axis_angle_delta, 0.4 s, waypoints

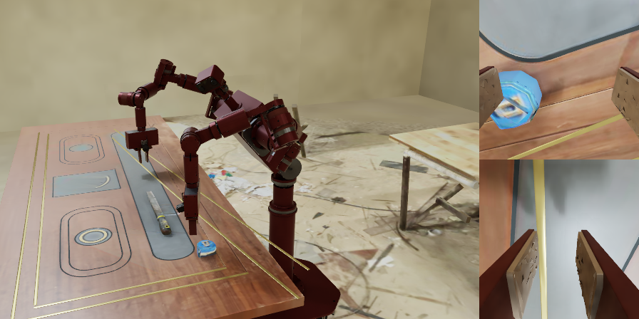R 640 -175 60, 1 0 -100, 98 18 1, 23. L 603 551 71, -1 0 -100, -33 -94 0, 70. Base. Head 46 46. Camera 951 1877 801, -34 -88 -34, -93 36 0

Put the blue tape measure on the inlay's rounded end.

right position: 0.0 0.1 0.0; rotation: 0.21 -0.85 0.48 0.1; gripper: 2.3
left position: -1.5 5.2 -1.0; rotation: 0.00 -0.04 1.00 14.1; gripper: 7.1
base: 0.0 0.0 0.2
head: -0.2 0.0
